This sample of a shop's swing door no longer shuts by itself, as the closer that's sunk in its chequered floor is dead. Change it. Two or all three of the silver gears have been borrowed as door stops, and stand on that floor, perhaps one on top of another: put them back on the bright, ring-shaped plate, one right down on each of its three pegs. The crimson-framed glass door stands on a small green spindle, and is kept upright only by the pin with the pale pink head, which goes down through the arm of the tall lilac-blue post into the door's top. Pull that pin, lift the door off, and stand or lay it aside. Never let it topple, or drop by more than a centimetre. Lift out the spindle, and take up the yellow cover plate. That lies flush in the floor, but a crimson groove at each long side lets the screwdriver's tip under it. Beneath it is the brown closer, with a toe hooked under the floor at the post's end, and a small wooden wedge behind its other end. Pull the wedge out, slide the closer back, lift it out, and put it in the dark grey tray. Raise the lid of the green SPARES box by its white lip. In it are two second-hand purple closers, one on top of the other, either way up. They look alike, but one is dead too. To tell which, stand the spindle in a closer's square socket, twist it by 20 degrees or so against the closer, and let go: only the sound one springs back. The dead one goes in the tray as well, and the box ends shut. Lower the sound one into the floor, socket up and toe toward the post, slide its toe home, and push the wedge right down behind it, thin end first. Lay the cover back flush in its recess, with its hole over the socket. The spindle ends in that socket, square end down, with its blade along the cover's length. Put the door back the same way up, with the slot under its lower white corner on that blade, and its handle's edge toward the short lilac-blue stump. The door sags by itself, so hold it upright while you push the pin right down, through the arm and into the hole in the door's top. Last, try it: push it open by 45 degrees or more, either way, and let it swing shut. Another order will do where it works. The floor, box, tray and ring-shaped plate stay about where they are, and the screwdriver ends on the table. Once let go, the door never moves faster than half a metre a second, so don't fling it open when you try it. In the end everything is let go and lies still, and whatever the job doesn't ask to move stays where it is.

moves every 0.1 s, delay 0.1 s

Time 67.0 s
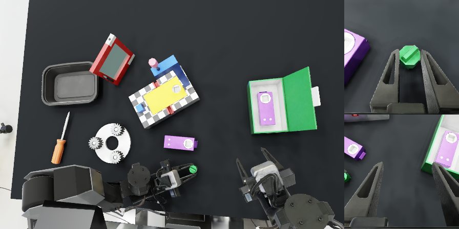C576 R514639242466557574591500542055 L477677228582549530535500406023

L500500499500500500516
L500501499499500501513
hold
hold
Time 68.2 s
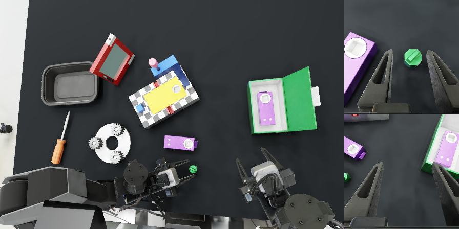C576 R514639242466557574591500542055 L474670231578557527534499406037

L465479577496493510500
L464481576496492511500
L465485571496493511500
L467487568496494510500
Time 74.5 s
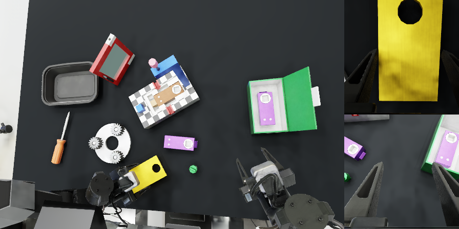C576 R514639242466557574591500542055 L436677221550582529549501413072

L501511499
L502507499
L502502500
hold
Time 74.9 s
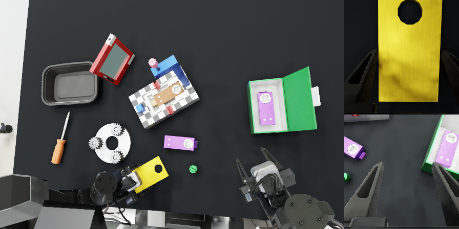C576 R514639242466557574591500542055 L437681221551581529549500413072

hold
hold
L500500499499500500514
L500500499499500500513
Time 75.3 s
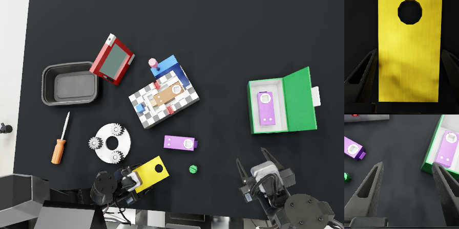C576 R514639242466557574591500542055 L437681221551581529549500413072

L500500500499500500511
hold
hold
hold
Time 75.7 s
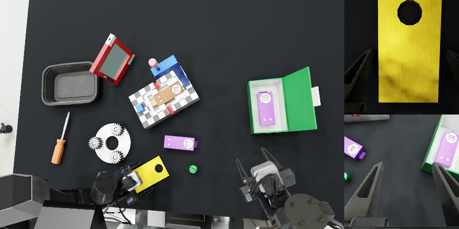C576 R514639242466557574591500542055 L437681221551581529549500413084

hold
L499491499
L499482499
L503471511500500500500
L511461526502500499500
L518463550501500499500
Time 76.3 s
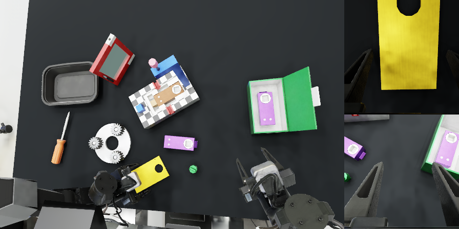C576 R514639242466557574591500542055 L435678221546585525547500412084

L520470566499501501500
L520473575501501503500
L520475574503502505500
L517478568502502505500
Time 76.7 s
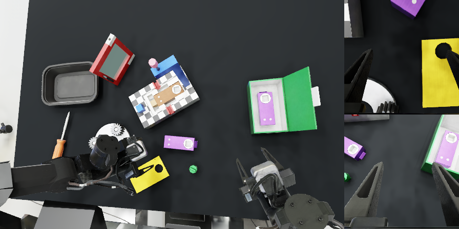C576 R514639242466557574591500542055 L442667244543588522543502410084

L514481565501501505500
L507488558499497502500
L503494553496493499500
L499505539496493499500
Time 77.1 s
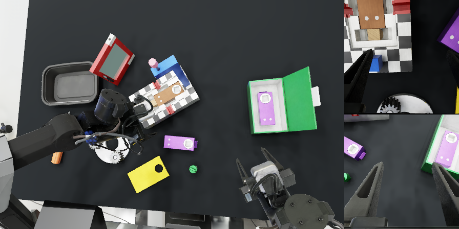C576 R514639242466557574591500542055 L445660267538590521543503410084

L499513530498494498500
L499515516499497499500
L500512510
L502506507
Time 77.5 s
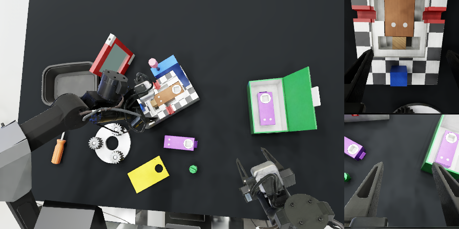C576 R514639242466557574591500542055 L444666277536591519548500412084

L502504507
L502501505
L503498504
L503495503
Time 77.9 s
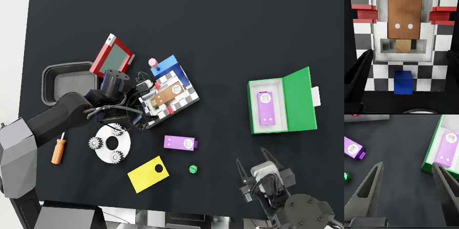C576 R514639242466557574591500542055 L444669278536591519548499412084

L503495503
L503495502
L503495502
L502495502
L501496501
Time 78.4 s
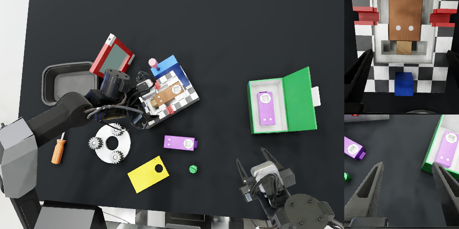C576 R514639242466557574591500542055 L444669278536591520548500413084

L501498501
hold
hold
L500500501500500500460
L500502502500500500460
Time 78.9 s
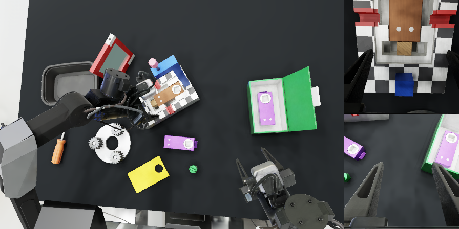C576 R514639242466557574591500542055 L444668279537591520548500413077

L500504502500500500460
L499506502500500500478
L498508502500500501490
L498510502
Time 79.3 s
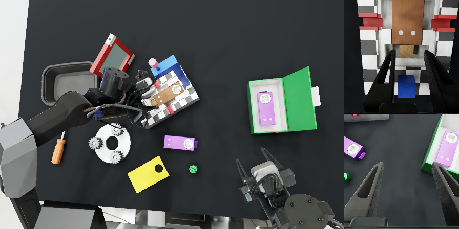C576 R514639242466557574591500542055 L445668280538590521548500412030

L499514501
L499517500
L498513499
L498509498
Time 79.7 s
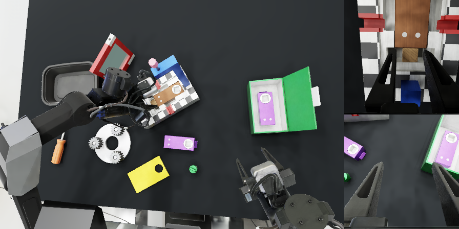C576 R514639242466557574591500542055 L445671281538590522548501412029

L499504499
L499504499
L499504499
L499504499
L499503499
L500502499
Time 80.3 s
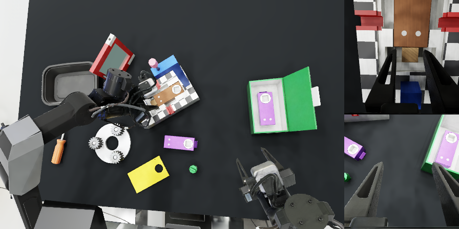C576 R514639242466557574591500542055 L444672281537590521548501412029

hold
hold
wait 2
L500500500499500500471
L500500500499500500471
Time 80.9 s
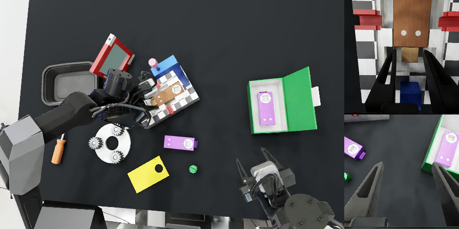C576 R514639242466557574591500542055 L444673280537591521548500412019

L500500500500500500482
L500500500500500500482
L499500500500500500482
L500490501
L500480501
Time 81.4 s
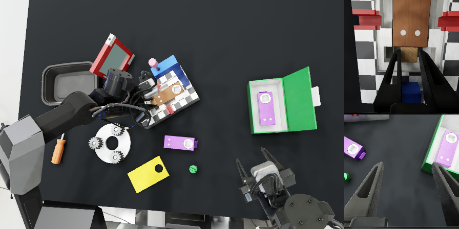C576 R514639242466557574591500542055 L444673280537591520548500412019

L501473501
L500470500
L506471487500501495490
L512473473499501492490
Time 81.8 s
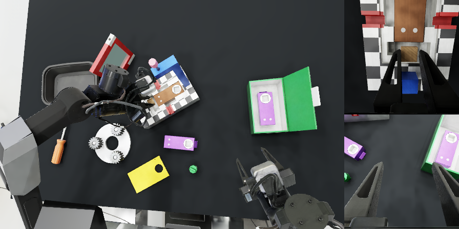C576 R514639242466557574591500542055 L445664279538591519548499412019

L506482455499501495490
L500488446
L492497446500500501490
L488502452
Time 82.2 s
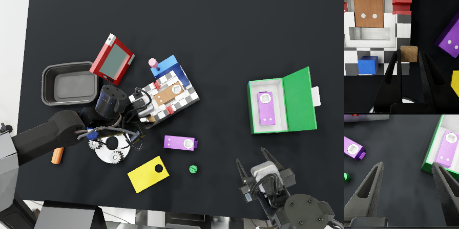C576 R514639242466557574591500542055 L446662263540590517548495413019

L487510462502500502490
L486515468503500503490
L491517477
L493518483501500501490
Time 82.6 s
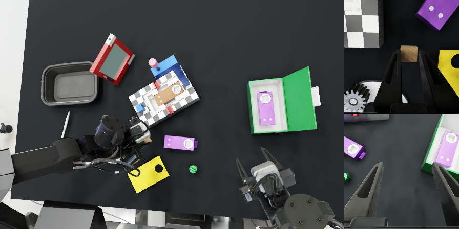C576 R514639242466557574591500542055 L440669248537591520549499413019

L496516493
L499516497
L500513499
L499512498
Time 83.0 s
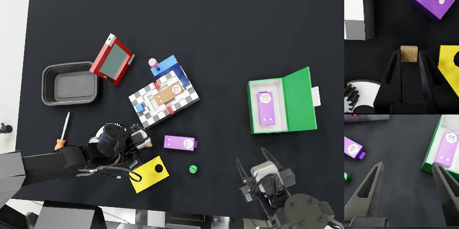C576 R514639242466557574591500542055 L440674247536591521550500413019

L500506499
L500503499
L499503499
L499503499
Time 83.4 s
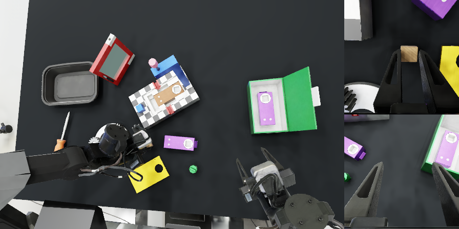C576 R514639242466557574591500542055 L440675247537590521549500413019

L499503499
L499503499
L499503499
L499503499
L499503499499500501526
L499502499499500501526
L500502500499500500520
L501498500
L501497501
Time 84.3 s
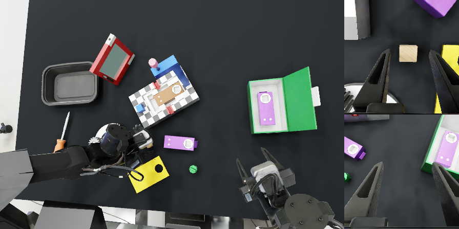C576 R514639242466557574591500542055 L439677246536591520549500413043

L501497501
L501498500
L500490500
L500481500
L507471512502500497500
L513467521503499495500
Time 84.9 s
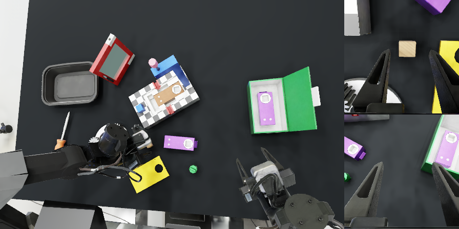C576 R514639242466557574591500542055 L439673246535592519549499413043

L521475542504499491500
L526484556505499488500
L522493564506498489500
L518498560506499491500
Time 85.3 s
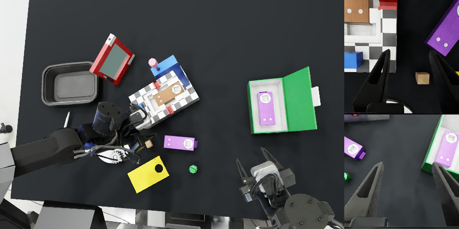C576 R514639242466557574591500542055 L448663263548584525549498413043

L512499554506499492500
L509499548506500493500
L506507534504500496500
L505515523503500497500
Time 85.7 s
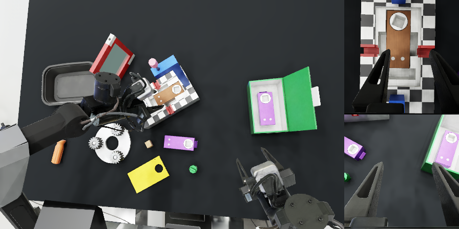C576 R514639242466557574591500542055 L453660283558575531548499413043

L506518510
L506517504
L506512501
L506510501
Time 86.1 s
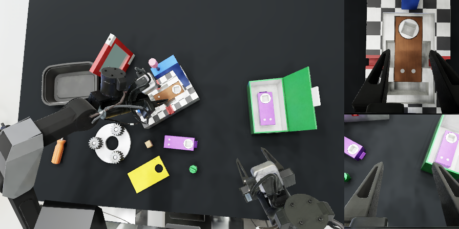C576 R514639242466557574591500542055 L455666286559574532548500412043

L504507501
L502504500
hold
hold
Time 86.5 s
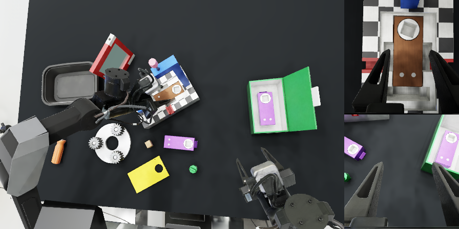C576 R514639242466557574591500542055 L456668286559574532548500412043

hold
L503508502
L504518503
L503522501
L501521499
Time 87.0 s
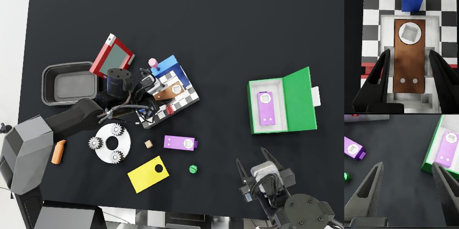C576 R514639242466557574591500542055 L457670288560573533548500412043

L499513499
L499506499
L499502500
hold
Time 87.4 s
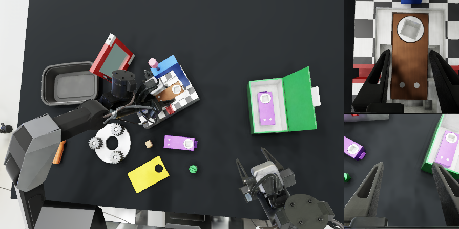C576 R514639242466557574591500542055 L457674287559574533548500412043

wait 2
L500501500500500501460
L500501500500500500460
L500501500500500500461
L500501499500500500461
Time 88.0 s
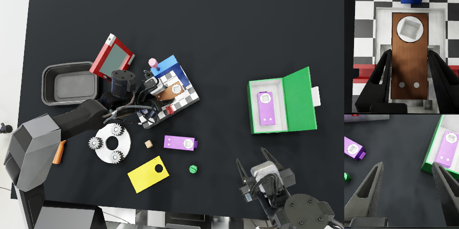C576 R514639242466557574591500542055 L457674287559574532548500412040

L500501500500500500461
L497501498
L494501496
L493501496
L492501496
